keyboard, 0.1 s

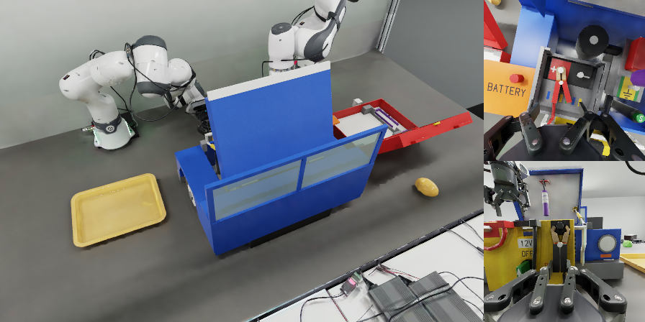R -110 974 1111, 41 0 -91, -91 2 -41, 30. L 150 825 1049, 7 99 -9, -77 0 -64, 85. Camera 1077, 0 71 70, 100 0 0

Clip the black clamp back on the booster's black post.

R> s1 x30
